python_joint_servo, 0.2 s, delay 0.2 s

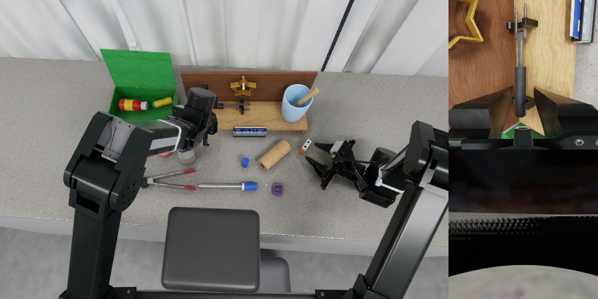R joints -24 151 56 51 -72 -44, 397 -262 26, 58 77 -27, -80 61 0, 51. L joints -25 137 78 14 -5 -104, 516 35 74, 67 -20 -71, -72 4 -69, 29. Camera 90 -10 814, 37 2 -93, 0 -100 -2
right.servo_j([-0.422, 2.644, 0.969, 0.887, -1.263, -0.775])
right.gripper.move(0.051)
left.servo_j([-0.432, 2.387, 1.355, 0.251, -0.096, -1.819])
left.gripper.move(0.029)

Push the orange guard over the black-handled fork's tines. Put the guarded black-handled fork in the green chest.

right.gripper.move(0.052)
left.servo_j([-0.436, 2.384, 1.355, 0.256, -0.128, -1.817])
left.gripper.move(0.027)
